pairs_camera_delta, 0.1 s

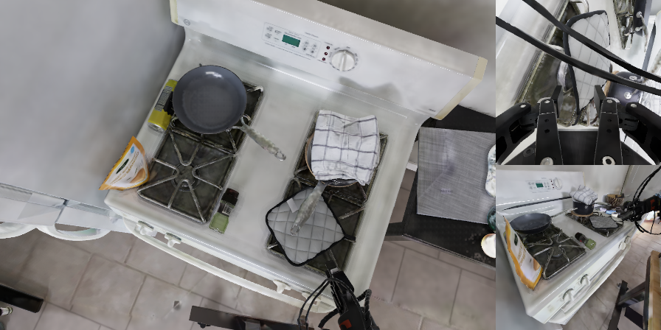R 204 259 836, -25 -66 71, -15 -70 -70, 42. Camera 954, 0 -23 -97

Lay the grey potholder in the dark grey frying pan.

position x=+2 y=-4 z=-2 rotation rx=+1.1 ry=-0.1 rz=+0.1 grip=+1
